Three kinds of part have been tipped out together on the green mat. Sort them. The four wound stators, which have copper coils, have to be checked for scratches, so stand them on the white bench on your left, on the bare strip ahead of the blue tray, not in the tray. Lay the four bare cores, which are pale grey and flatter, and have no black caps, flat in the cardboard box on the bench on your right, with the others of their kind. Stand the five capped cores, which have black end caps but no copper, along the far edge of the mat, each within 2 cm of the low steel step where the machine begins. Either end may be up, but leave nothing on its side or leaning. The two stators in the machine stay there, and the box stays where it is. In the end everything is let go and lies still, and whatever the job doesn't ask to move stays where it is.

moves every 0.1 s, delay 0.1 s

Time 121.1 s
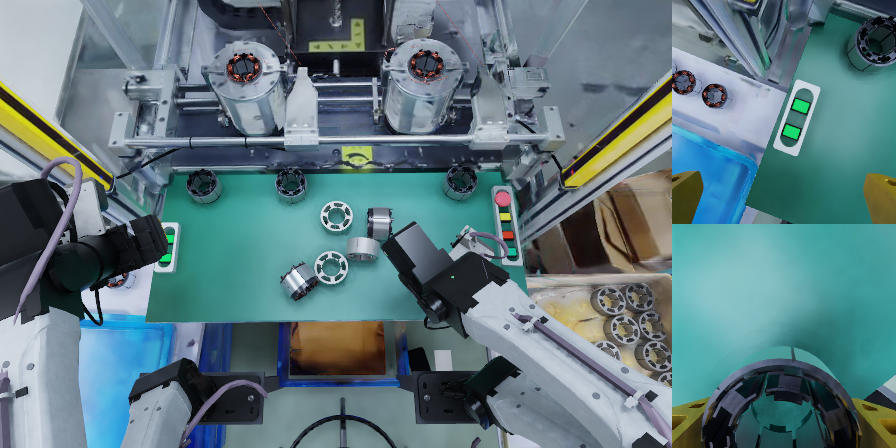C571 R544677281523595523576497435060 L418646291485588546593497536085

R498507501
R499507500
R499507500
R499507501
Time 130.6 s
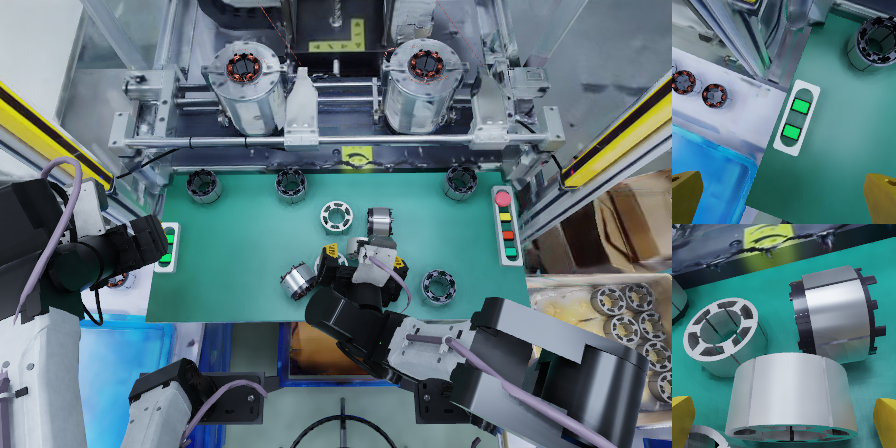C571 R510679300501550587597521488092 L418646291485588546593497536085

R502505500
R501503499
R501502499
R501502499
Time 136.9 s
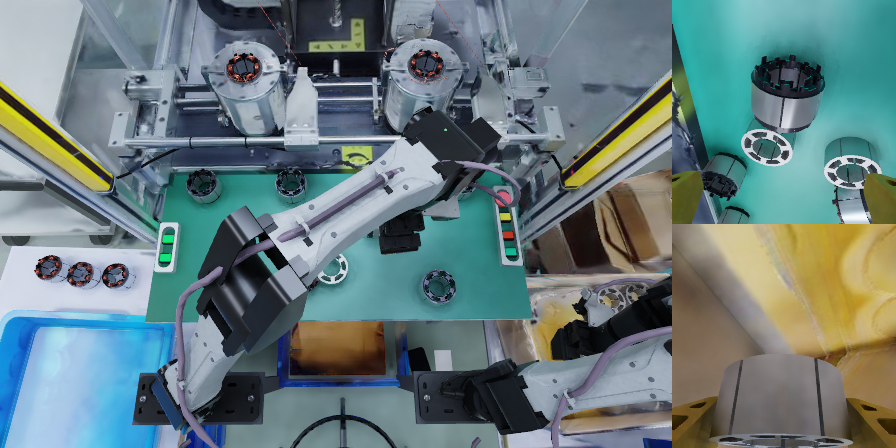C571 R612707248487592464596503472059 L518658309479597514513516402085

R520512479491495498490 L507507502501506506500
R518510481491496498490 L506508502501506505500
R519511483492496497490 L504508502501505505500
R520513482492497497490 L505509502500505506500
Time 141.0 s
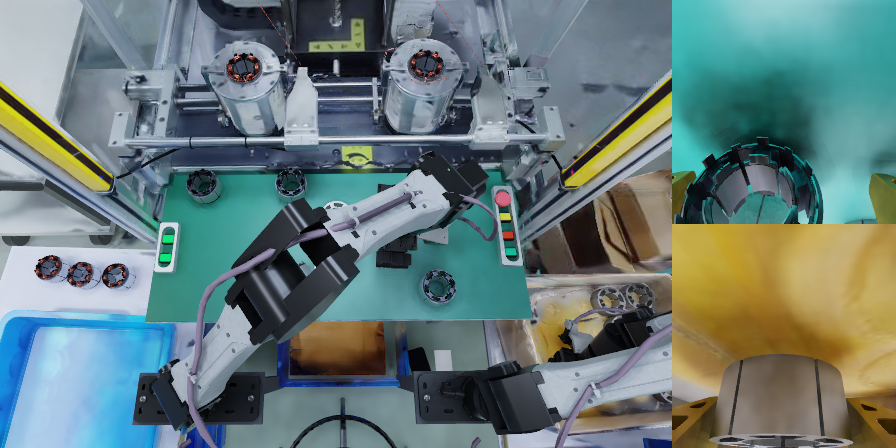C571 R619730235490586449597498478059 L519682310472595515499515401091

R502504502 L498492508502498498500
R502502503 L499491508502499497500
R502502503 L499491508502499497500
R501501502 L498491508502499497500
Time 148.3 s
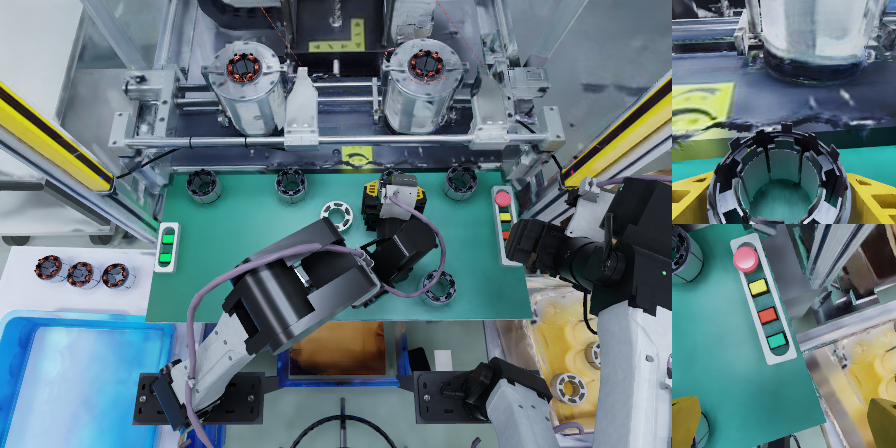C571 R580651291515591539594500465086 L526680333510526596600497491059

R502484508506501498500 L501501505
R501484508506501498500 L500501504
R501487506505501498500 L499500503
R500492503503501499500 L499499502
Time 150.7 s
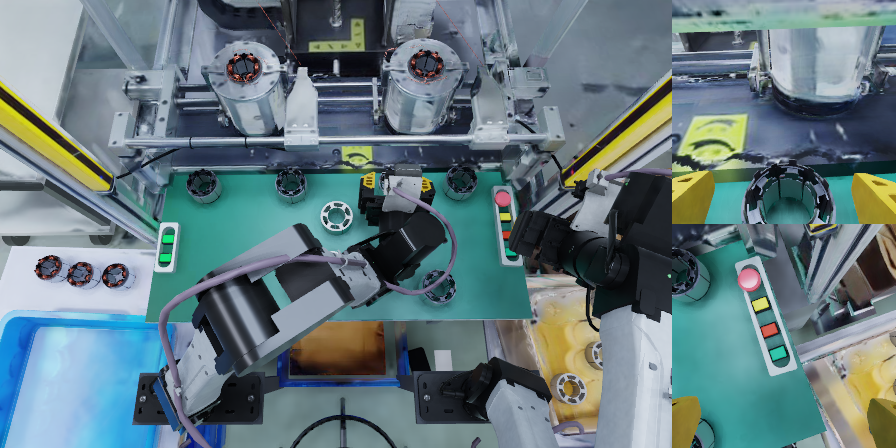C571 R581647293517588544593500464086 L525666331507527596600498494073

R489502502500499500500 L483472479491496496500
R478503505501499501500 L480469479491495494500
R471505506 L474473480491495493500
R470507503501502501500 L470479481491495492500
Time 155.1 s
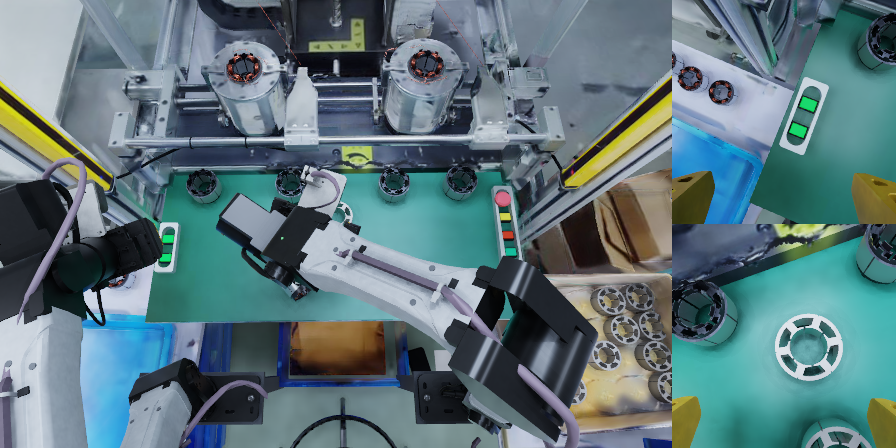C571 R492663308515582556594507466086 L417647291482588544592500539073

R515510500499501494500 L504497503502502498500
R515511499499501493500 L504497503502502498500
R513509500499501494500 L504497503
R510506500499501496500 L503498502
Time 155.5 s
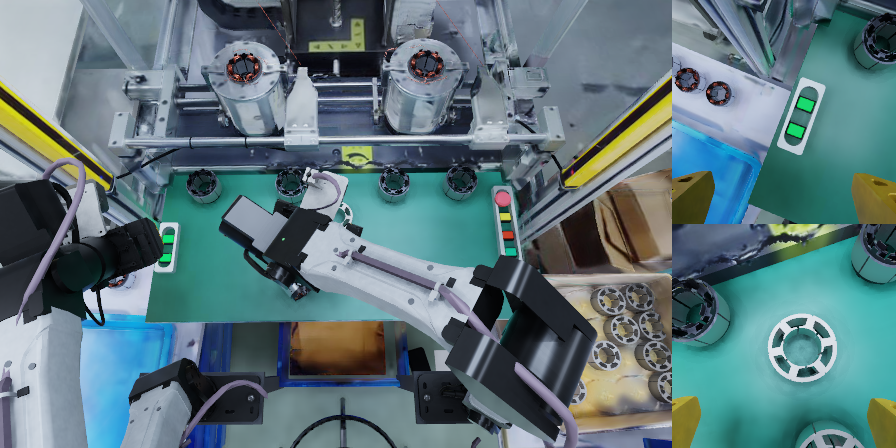C571 R494665308518581555594503465086 L418646291483588545593499537073

R506503500 L502498501
R503501500
hold
hold
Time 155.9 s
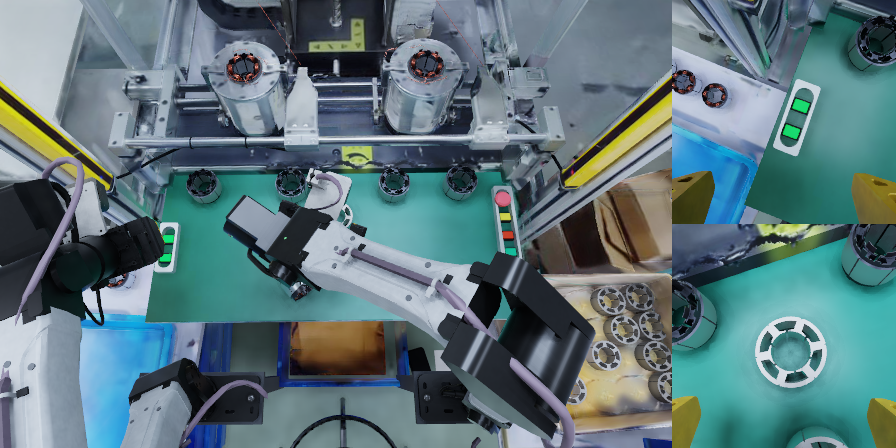C571 R495665308519581555594502465086 L418646291484588546593498537073

hold
R503510505500500500506
R506519510499500500506
R508527514
R506527513
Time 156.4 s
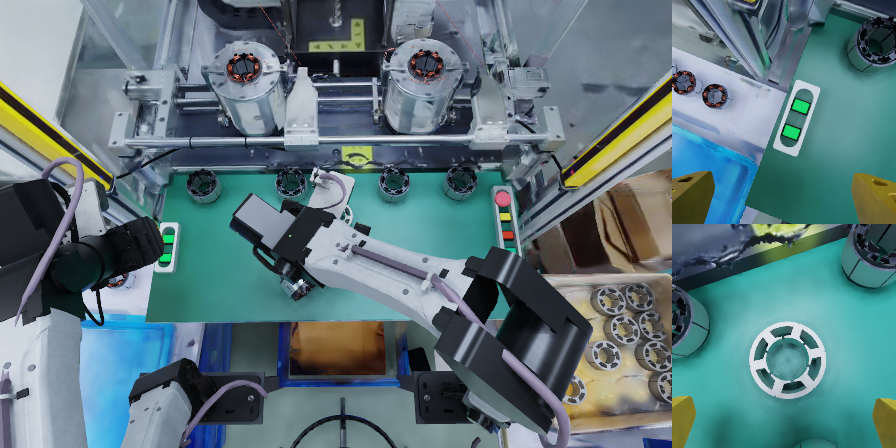C571 R497670311520581555593501464091 L418646291484587546593498537073

R502519508
R500516506
R498515506
R498516506
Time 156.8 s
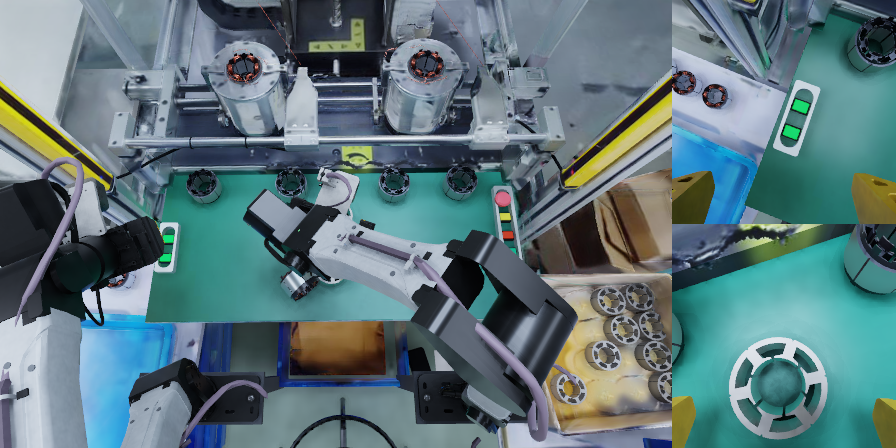C571 R499676315521580555593500464091 L418646291484587546593498537073

R499514503
R498511503
R497509503
R496509503
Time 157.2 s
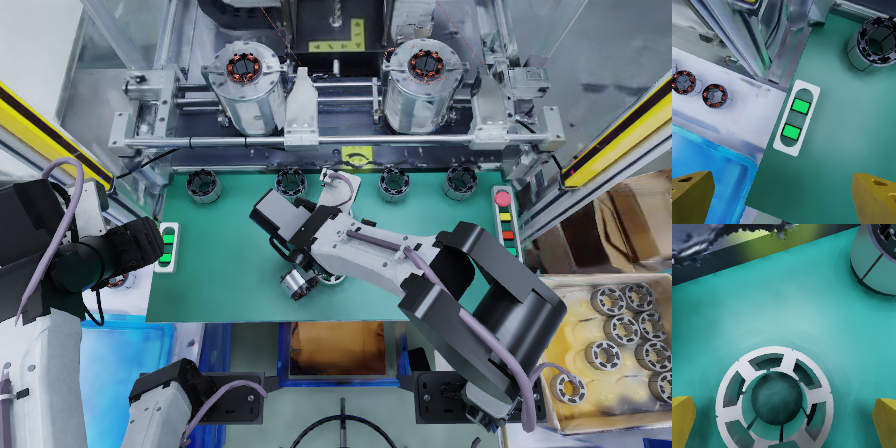C571 R500680316522581555593499464091 L418646291484587546593498537073

R497510502
R497510503
R497509502
R496506501
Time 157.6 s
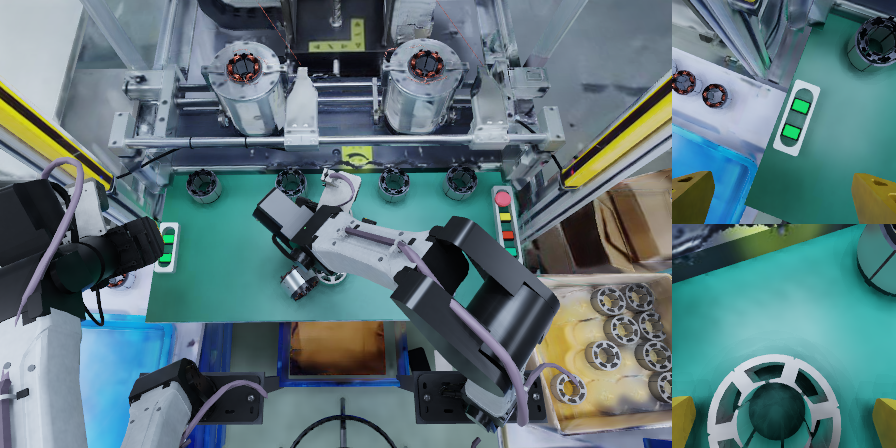C571 R501682317522581555593499464091 L418646291484587546593498537073

R495503500
R495502500
R495502500499499503500
R495501500499500503500
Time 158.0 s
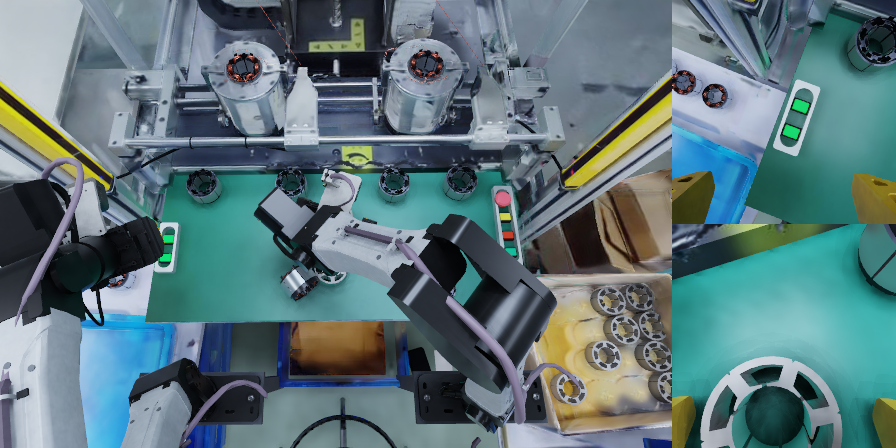C571 R501683317522581555593499464091 L418646291484587546593498537073

R496501499
R497501500
R498500500
R498499501
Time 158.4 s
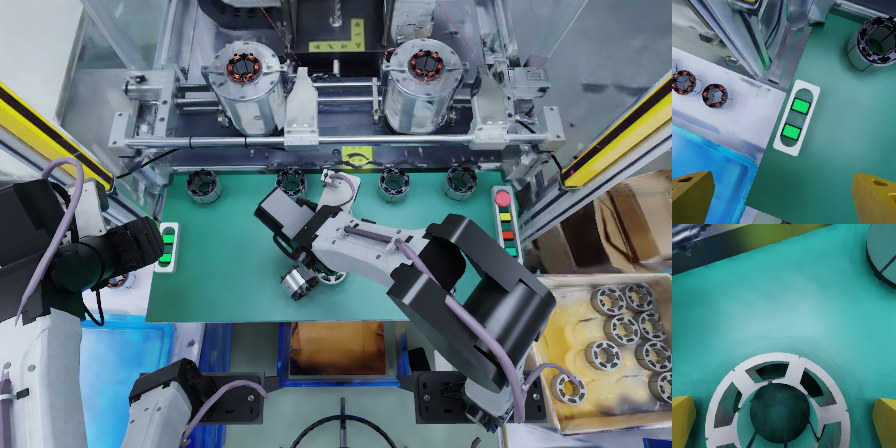C571 R500684317520582554594500465091 L418646291484587546593498537073

R498498501
R499498501
R499498501
R499498501
R499498501
R499498501
R499498501
R499499501
R499499501
R499499501
R499498501
R499499501
R499498501
R499499501
R499499501
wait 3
R500499500501500500460 L500500500500500500511
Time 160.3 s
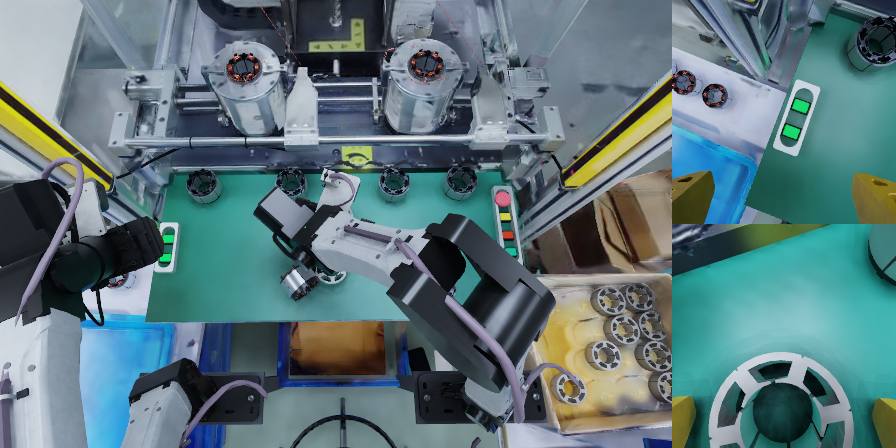C571 R500684317520582554593501464091 L418646291484587546593498537073

R500500500500499500460 L500500500500500500511
R500500500500500500460 L500500500500500500506
R500500500500500500460
R500500500500500500460
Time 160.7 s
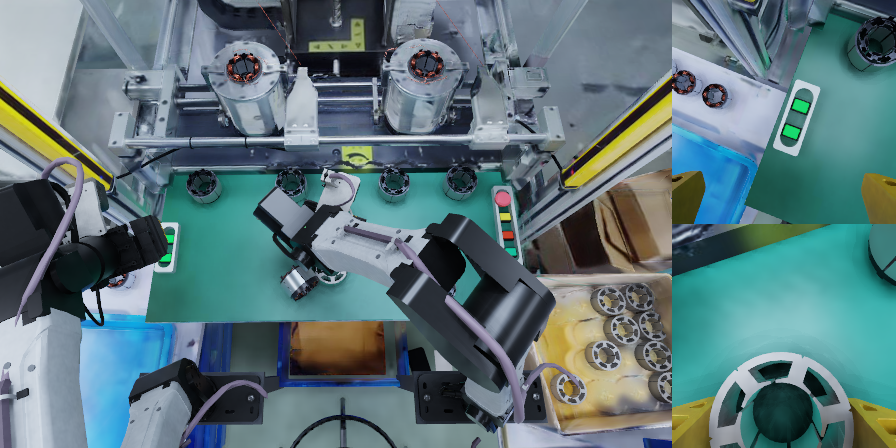C571 R500684317520582554593501464059 L418646291484587546593498537083

R500500500500500500460
R497486503502500501490 L514501502502505500500
R494473505503500503490 L529501504504510501500
R496460505503500503490 L540503505506514501500
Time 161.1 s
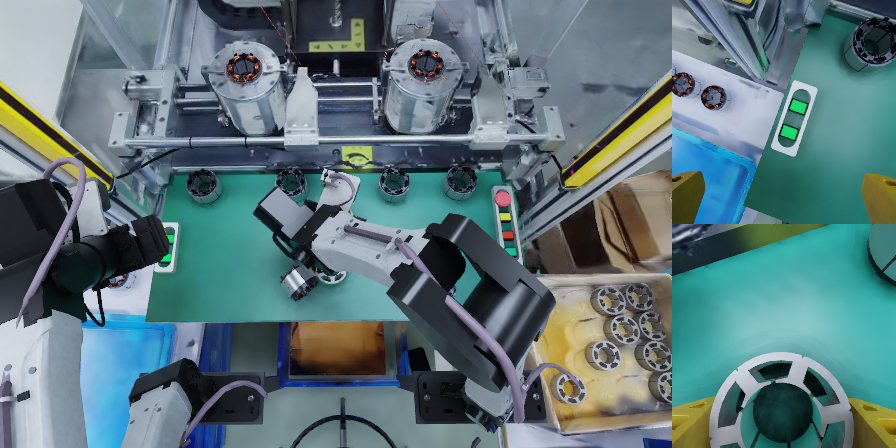C571 R500684317521582553593499465059 L422644293486586550595497531083

R496448506505500505490 L542510503505513500500
R507447504506500506490 L540514501503512500500
R519452501506500506490 L538514501502511500500
R533466496504500504490 L536513501503510500500
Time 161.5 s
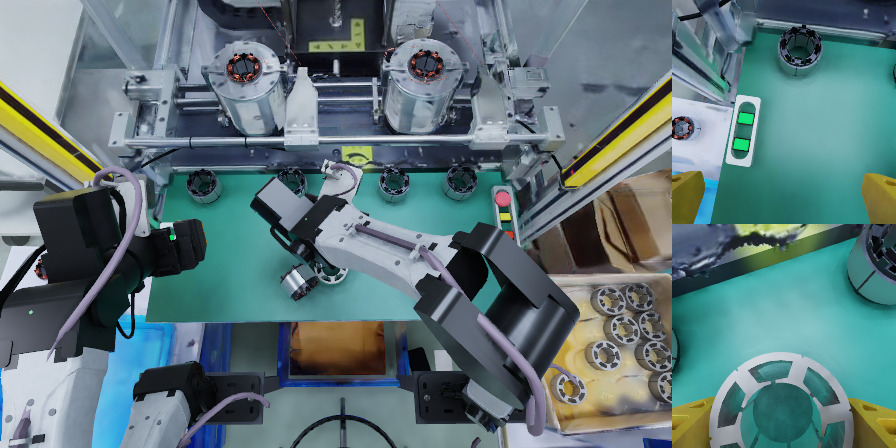C571 R500674317519582554593502464059 L435644295495581558599496514083

R543481488 L535514501503509500500
R545491485499499498490 L535514499503509500500
R542493485498498498490 L534514499502508500500
R541492486 L533514499502508500500
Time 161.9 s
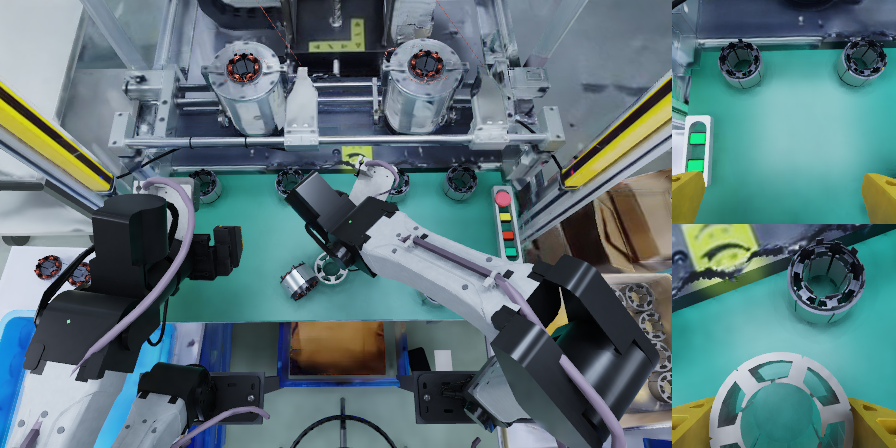C571 R513669314519582553593503462059 L449644296506577563600495497083

R541493485499498499490 L532514500503507501500
R541494485 L531515499503507501500
R541495486 L530516498502507501500
R541496486500498500490 L528516498502506501500
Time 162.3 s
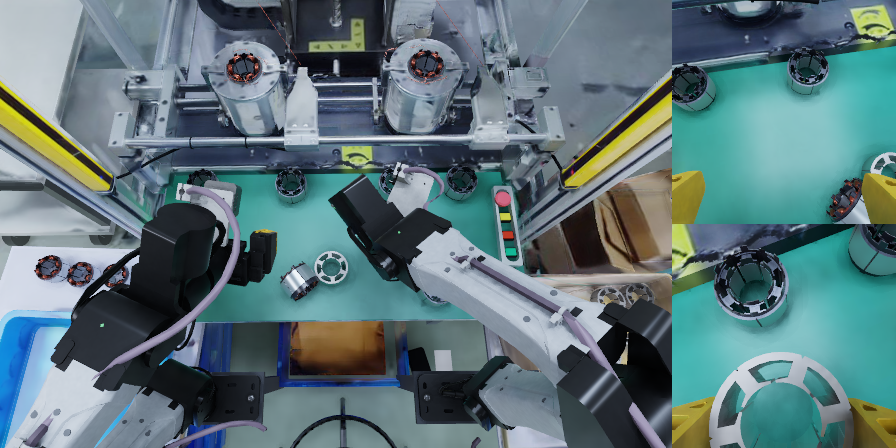C571 R529667309520583551592502461059 L464644297518571568598493481083

R540496486 L529516498502506502500
R539498486 L528518498502506502500
R539499486500497500490 L528518498502506502500
R538500485499496500490 L526518497502506502500
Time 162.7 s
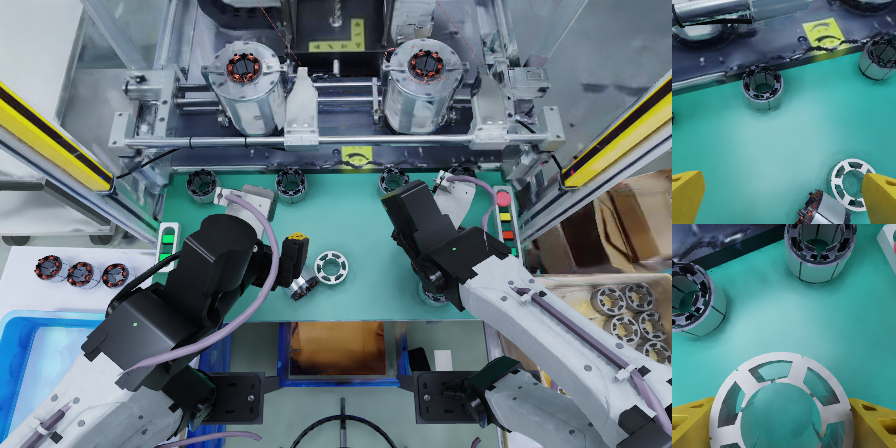C571 R542667306521583551591502459059 L475644297526567570595493471083

R537501485499496500490 L526518496502506502500
R536502484499495500490 L525519495502506503500
R535503484499495500490 L525520495502506503500
R533504484499494500490 L524518495502506502500
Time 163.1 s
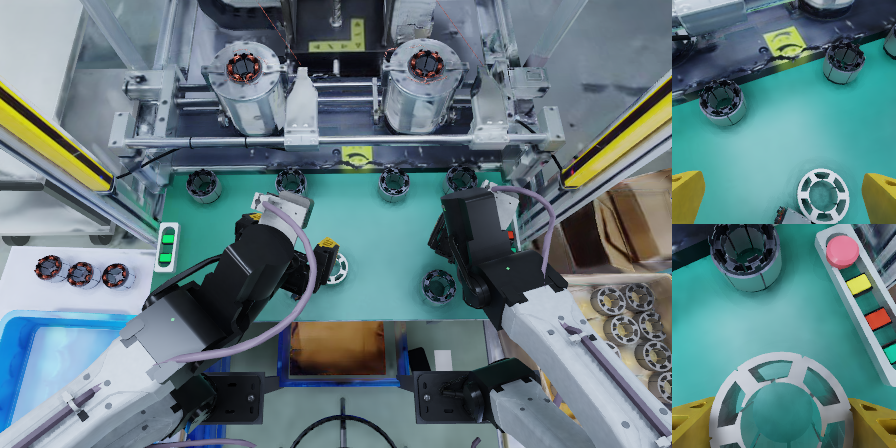C571 R558666301522584550589503455059 L488645297535562570591493460083

R532505484499493500490 L524519494502506503500
R531507483499493499490 L523520492502506503500
R529507484499492500490 L523521491502506503500
R528508485500492500490 L521521491502506503500
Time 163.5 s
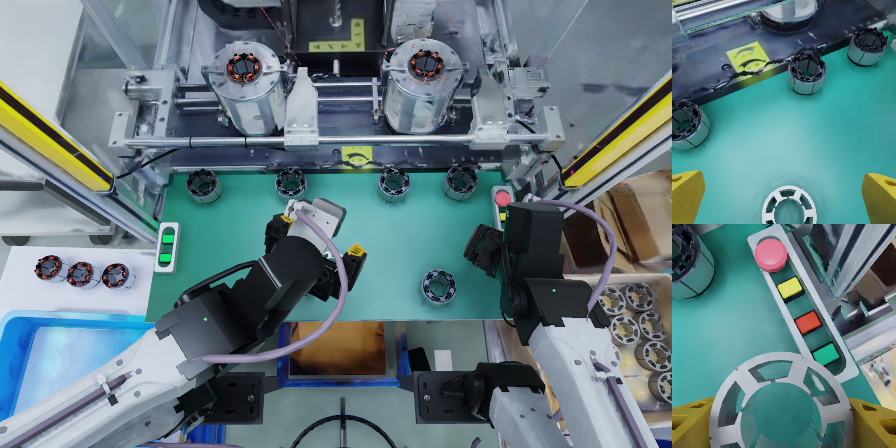C571 R571667296524584548588502453059 L497646296542558569588493452083

R527508487500491500490 L520522490502506503500
R526510487501490500490 L519522489502506503500
R525511488501490500490 L518523487502506503500
R523513488501490501490 L517523486502506503500
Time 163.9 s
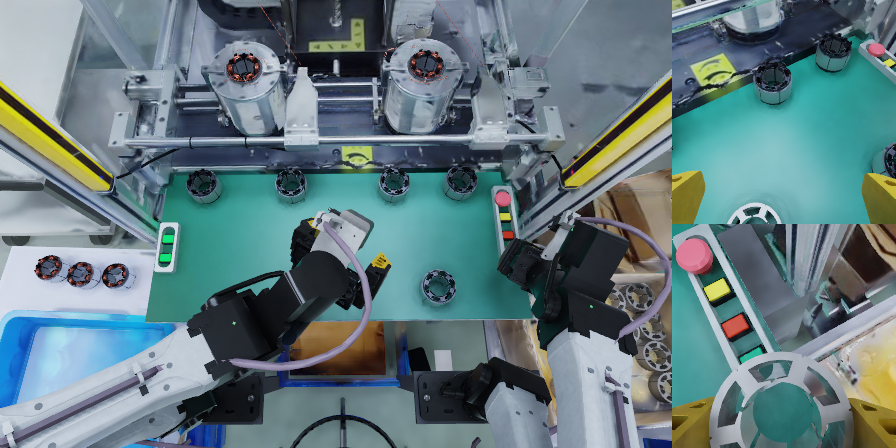C571 R585670290527584546586500450059 L507647293550554568583493445083

R521516489501489501490 L515524485502505504500
R520518489501490501490 L513525484502505504500
R519520490502490501490 L512525484503505504500
R518522490502490501490 L510525484503504504500
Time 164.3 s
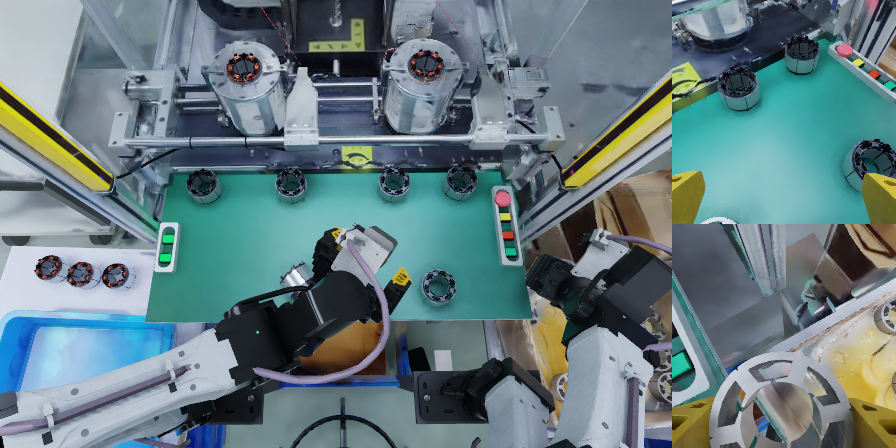C571 R599675284528585545586499449059 L516650288557550565578493437083

R517524491503491501490 L509526483502504504500
R515526492503491501490 L508526483502504504500
R513528492504492502490 L507525483502504504500
R510531493504492502490 L506525483502504504500
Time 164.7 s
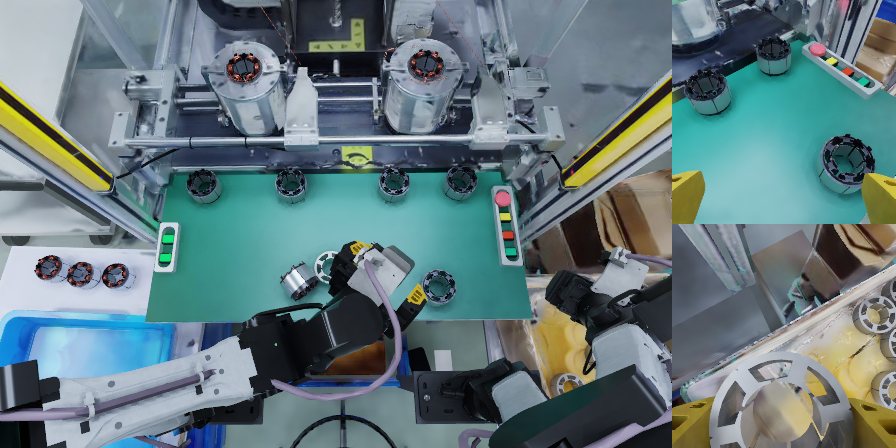C571 R609684280528585545586498449059 L522653283563547563573493432083

R507532494504493502490 L505525483502503504500
R503534495504493502490 L504525483502503504500
R501535495504494502490 L503525484502503504500
R499536496504494502490 L503525485502502503500
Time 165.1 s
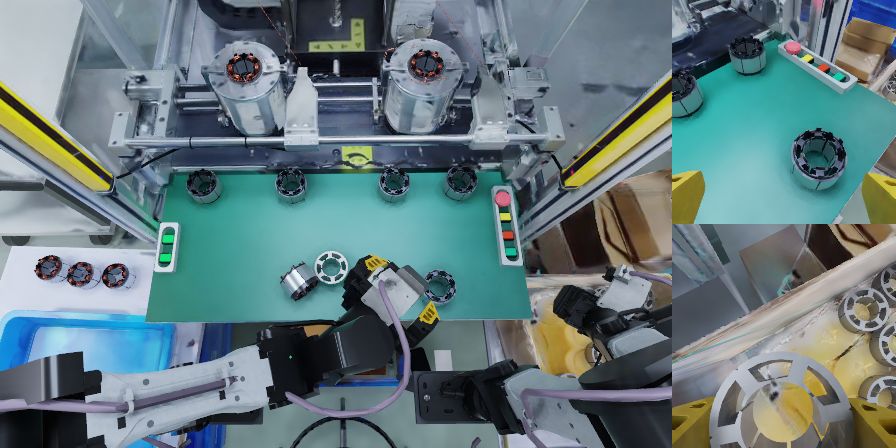C571 R616693276529584545586497449059 L527655279566544560569493428083

R497537497504495503490 L502525485502502504500
R495537498505495503490 L501526486502502504500
R495536498505495503490 L501525487502502504500
R493522501505495502490 L497522492501501504500
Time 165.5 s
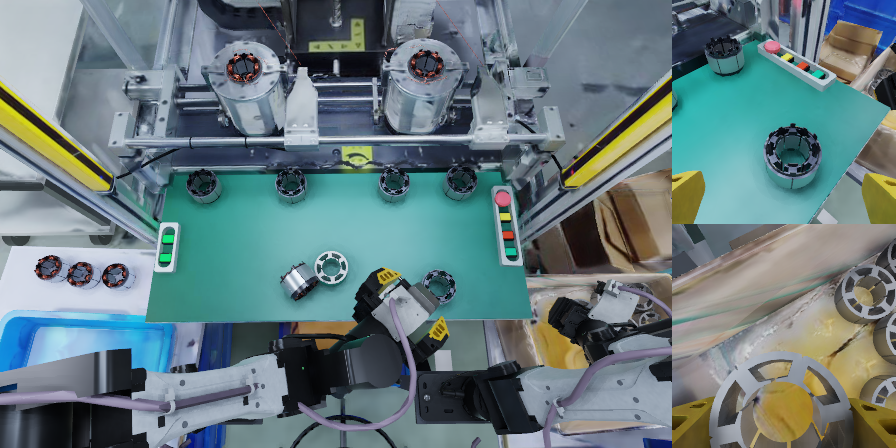C571 R619709273529584545586497449059 L532659273570541558566493425083

R496518504505495501490 L496522496501500505500
R502515506506496499490 L496521499501500504500
R501518505506496500490 L497522499501500505500
R496511505506496501490 L496519498501500505500
